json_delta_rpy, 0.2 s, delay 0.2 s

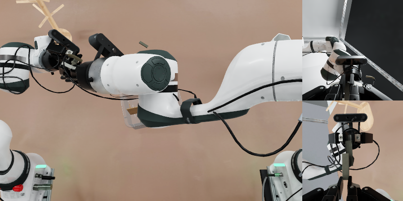R 227 271 400, 28 74 -61, -22 -57 -79, 13. L 313 259 377, -28 -73 62, 22 58 78, 13. Camera -93 20 1037, 36 1 -93, -1 -100 -1

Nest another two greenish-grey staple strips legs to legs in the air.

{"right": {"grip": 0.00}, "left": {"position": {"x": -0.1, "y": 0.0, "z": -0.4}, "grip": 0.00}}
